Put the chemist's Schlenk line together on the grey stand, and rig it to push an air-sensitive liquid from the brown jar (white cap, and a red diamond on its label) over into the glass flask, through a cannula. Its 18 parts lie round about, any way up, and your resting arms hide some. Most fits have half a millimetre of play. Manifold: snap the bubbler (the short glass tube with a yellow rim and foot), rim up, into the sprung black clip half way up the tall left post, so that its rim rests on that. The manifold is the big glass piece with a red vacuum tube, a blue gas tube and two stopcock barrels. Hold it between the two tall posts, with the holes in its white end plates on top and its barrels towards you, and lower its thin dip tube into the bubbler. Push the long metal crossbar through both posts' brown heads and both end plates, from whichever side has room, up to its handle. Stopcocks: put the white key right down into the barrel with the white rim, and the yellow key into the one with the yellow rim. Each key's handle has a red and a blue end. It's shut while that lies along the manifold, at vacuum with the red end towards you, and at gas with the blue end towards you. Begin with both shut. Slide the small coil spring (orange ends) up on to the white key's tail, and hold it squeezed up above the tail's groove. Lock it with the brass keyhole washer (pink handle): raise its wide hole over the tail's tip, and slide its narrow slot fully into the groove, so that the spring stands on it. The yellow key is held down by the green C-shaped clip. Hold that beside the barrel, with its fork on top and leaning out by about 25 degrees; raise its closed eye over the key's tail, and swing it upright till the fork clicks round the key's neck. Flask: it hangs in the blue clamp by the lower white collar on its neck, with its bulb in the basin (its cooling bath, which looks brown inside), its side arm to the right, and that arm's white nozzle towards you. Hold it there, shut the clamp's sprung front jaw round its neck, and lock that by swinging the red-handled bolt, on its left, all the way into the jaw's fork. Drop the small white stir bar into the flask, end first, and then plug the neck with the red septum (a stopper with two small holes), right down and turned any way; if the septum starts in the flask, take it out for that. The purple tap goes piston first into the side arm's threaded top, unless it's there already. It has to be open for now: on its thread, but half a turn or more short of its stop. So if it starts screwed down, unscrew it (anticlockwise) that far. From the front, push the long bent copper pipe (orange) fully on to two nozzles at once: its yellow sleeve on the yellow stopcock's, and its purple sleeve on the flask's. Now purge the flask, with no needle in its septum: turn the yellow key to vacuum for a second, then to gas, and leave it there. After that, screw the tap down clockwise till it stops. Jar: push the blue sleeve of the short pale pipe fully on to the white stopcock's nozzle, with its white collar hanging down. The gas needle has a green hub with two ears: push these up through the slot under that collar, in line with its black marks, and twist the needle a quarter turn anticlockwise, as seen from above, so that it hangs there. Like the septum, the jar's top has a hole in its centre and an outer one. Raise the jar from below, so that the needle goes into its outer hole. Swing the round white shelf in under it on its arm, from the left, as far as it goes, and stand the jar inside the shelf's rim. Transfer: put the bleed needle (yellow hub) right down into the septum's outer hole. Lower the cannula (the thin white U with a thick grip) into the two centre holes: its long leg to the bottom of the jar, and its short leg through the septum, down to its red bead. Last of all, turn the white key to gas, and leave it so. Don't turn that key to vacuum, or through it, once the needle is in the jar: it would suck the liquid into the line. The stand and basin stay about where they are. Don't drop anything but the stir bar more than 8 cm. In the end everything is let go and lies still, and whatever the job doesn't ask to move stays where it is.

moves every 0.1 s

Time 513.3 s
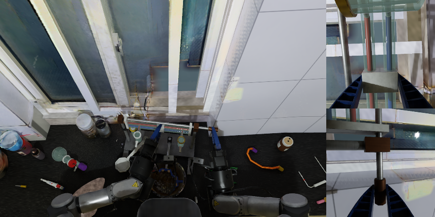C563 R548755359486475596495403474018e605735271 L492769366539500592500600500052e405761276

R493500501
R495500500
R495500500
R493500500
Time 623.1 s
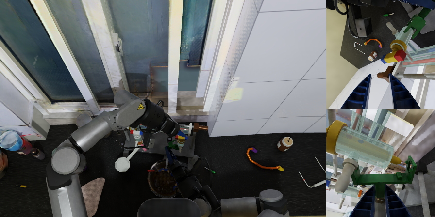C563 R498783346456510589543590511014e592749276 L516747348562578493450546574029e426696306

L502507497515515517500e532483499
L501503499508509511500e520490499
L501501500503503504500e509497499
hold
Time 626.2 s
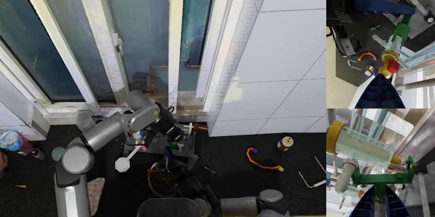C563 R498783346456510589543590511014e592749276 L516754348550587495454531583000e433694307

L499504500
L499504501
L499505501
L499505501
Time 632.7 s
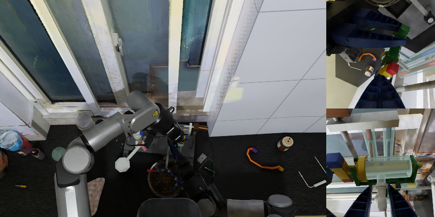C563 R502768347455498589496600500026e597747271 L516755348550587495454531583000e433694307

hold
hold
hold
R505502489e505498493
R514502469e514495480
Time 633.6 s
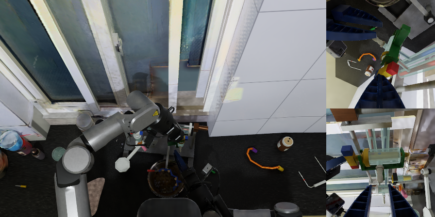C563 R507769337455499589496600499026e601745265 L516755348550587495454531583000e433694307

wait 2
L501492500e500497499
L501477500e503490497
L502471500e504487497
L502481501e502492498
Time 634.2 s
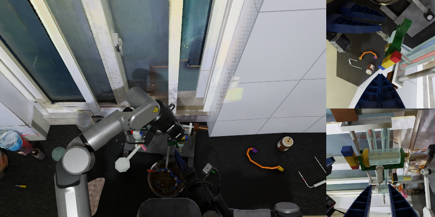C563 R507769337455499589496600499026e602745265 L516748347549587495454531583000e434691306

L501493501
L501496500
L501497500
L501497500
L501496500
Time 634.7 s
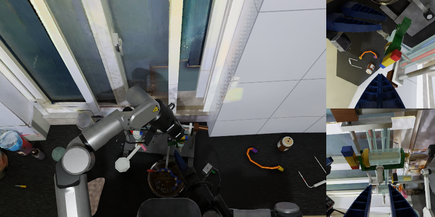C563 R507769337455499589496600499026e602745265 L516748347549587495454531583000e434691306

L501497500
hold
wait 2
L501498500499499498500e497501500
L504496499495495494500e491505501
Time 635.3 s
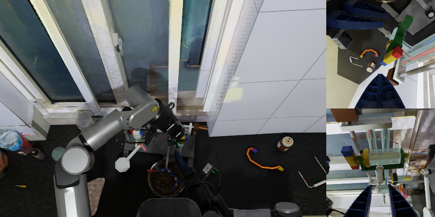C563 R507769337455499589496600500026e602745265 L517747347551586495454532583000e434691306

L506492499489490488500e483509502
L507486501484485482500e475514501
L504479506480480478500e467517500
L499472511476476475500e461520497
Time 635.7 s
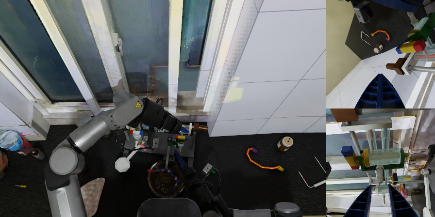C563 R507769337455499589496600500026e602745265 L520738349576564493450565557000e422697305

L490465520472472473500e456522493
L477461530468469471500e453523488
L463461540465467470500e451523482
L447465547463466470500e451521477
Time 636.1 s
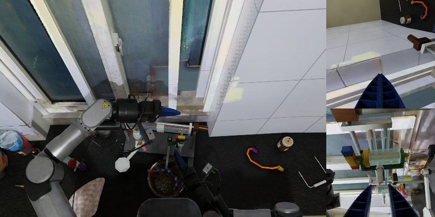C563 R507769337455499589496600500026e602745265 L508720363596524514476597498000e403706299

L433471550462466470500e452518471
L420481551462466471500e455513467
L412492547462466472500e458508464
L408503540463468474500e463504462
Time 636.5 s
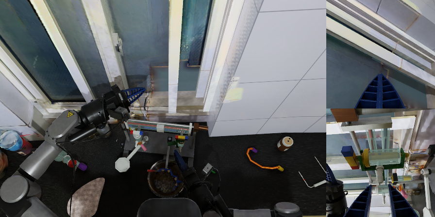C563 R507769337455499589496600500026e602745265 L473712382583500555534579448000e386710285

L409513530465470475500e469499462
L413520521468471477500e474494463
L421526511471474481500e479491466
L431528504474478484500e484489471
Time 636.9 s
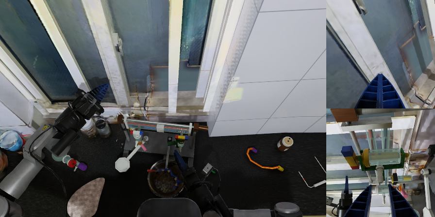C563 R507769337455499589496600500026e602745265 L438720389555507583577534446000e376707270

L443527499479481486500e489489476
L456524495483484489500e492492481
L470519494487488493500e495492486
L483511496493493496500e498495492
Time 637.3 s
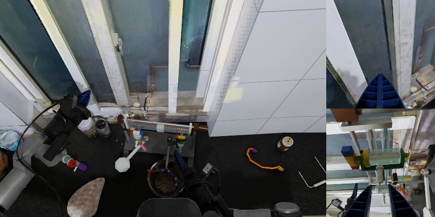C563 R507769337455499589496600500026e602745265 L421728387539519590591510459000e373704262

L495505498498498498500e499499497
L499503499
hold
L500502499
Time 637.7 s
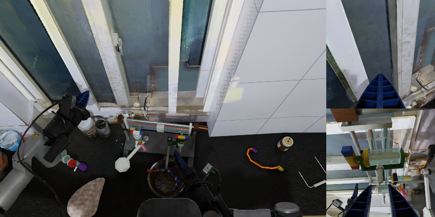C563 R507769337455499589496600500026e602745265 L420728387538519591591509460000e373704262

L500502499
L500502499
L500502500
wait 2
L496504501498498499500e500498500
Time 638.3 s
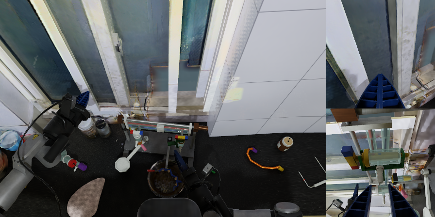C563 R507769337455499589496600500026e602745265 L420729387538520591591508460000e373704262

L483516503492492494500e500501500
L465533504485483488500e499506498
L451552500479476482500e498510496
L444569489474471479500e497512495
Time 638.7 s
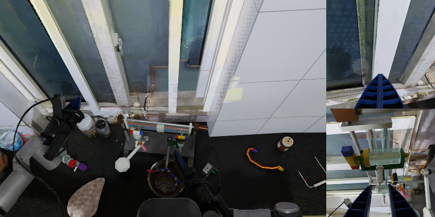C563 R507769337455499589496600500026e602745265 L404746386518536592597481489000e372706261

L440583474470467478500e497514493
L445590456467466477500e496515491
L453591440465466478500e496514490
L464583429466467480500e497513489
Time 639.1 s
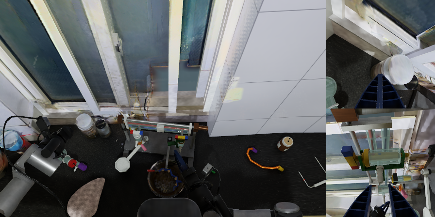C563 R507769337455499589496600500026e602745265 L385778369497569572580459543000e371711258

L477570425469471483500e497512489
L488555429473476486500e497509490
L495537443479482489500e498507492
L499520466488490494500e499504495
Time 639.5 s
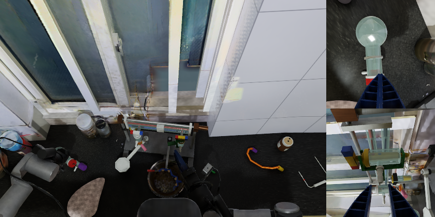C563 R507769337455499589496600500026e602745265 L379803338495593537547470583000e370715253

L500507488496496498500e500502498
L501501498
hold
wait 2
L501500500500500500540
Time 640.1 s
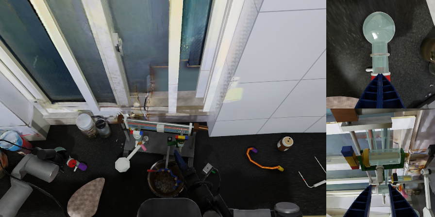C563 R507769337455499589496600500026e602745265 L379804337495594535545471585000e370715253

L501500500500500500540
L500500500500500500540
L500500500500500500521
L500500500500500500508
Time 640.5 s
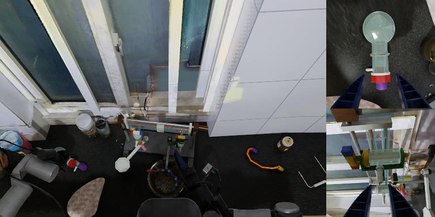C563 R507769337455499589496600500026e602745265 L380804337495594535545471585050e370715253

hold
hold
hold
L499512505500500499500e502512503
L498535513501499499500e506533509
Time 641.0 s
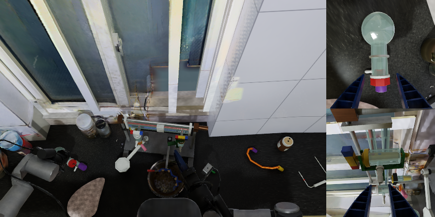C563 R507769337455499589496600500026e602745265 L379807339496593535545470584051e371718254

L500542513e508537511
L503523505e505519506
L501504503
L499499502
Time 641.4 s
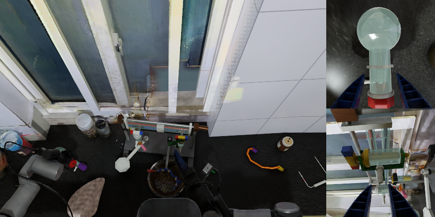C563 R507769337455499589496600500026e602745265 L379816341496594535544470585051e373726256

hold
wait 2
L499503501
L499505502
L500506502499501500500
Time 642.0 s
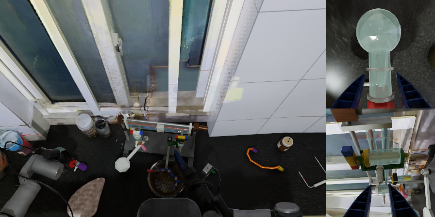C563 R507769337455499589496600500026e602745265 L379817342496594535544470585051e373727257

L500506502
L500504501
hold
L500500500500500501460
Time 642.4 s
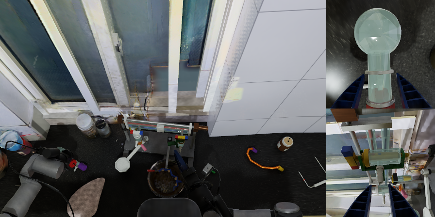C563 R507769337455499589496600500026e602745265 L379818342496594535544471585044e374728258

L500500499500500501460
L501500499500500500462
L501500499500500500466
L500500499500500500466
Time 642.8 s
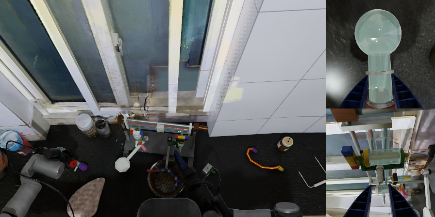C563 R507769337455499589496600500026e602745265 L379818342496594535545471584034e373727258

L500500500500500500466
L500486500
L500471500
L498465504
L498468505
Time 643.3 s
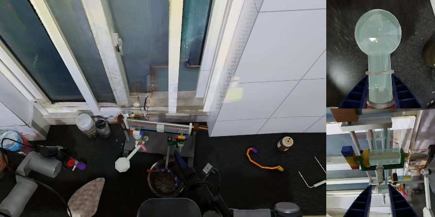C563 R507769337455499589496600500026e602745265 L379809341496594534545471585034e372722257

L499482503
L499492504
L500497503
L499497503
L499497503
L499497503
L499497503
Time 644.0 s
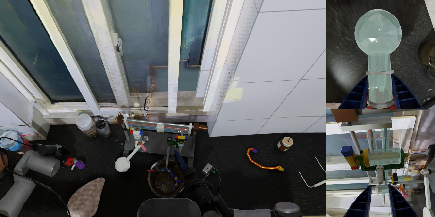C563 R507769337455499589496600500026e602745265 L379806341496594534545471585034e372720256

L499498502
L499498502
hold
hold
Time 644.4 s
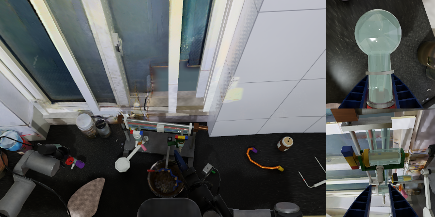C563 R507769337455499589496600500026e602745265 L379805342496594535545471584034e372720256

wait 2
R500501497502499497500e501500498
R501504489507497492500e503499493
R502510482509496488500e505500488
R502513484506497490500e504500489
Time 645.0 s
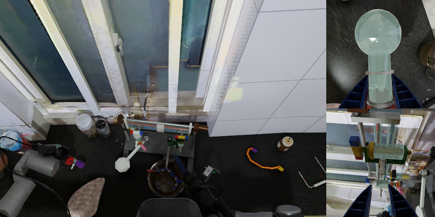C563 R507769332451494587507599511026e603745263 L379805342496594535545471584034e372720256

R502508492502498496500e502500494
R501504498
R501502500
hold
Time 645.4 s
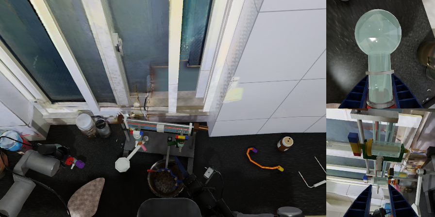C563 R507771331449494586509599512026e604744261 L379805342496594535545471585034e372720256

hold
R505502500500501499500e501500497
R518505499502503498500e505498490
R534510497503506496500e509494481
R549517494503507493500e513489473
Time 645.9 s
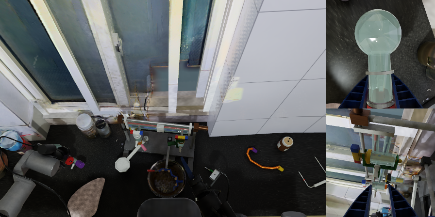C563 R516773330453492588513598515026e606742256 L379805342496594535545471585034e372720256

R558519486504506491500e515483468
R563522477504505488500e516477465
R561524467502501486500e514473465
R556523457500497486500e513468467
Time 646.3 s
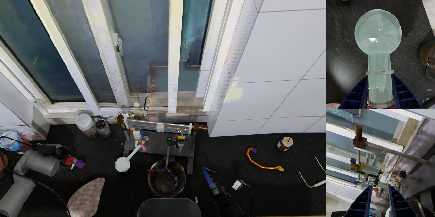C563 R537779323455493589526594521026e612735244 L379805342496594535545471585034e372720256

R550523450498494485500e511465471
R541523445496491485500e508465477
R534520443493489487500e506466483
R527518444491488489500e504468488
